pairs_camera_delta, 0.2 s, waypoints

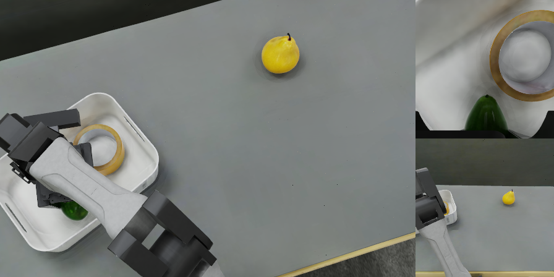R -248 120 1017, -4 23 97, 98 -16 8, 50. Camera 1040, 0 -33 -94

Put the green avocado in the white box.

position x=+3 y=+5 z=+5 rotation rx=-0.3 ry=+0.8 rz=-0.2 grip=-41
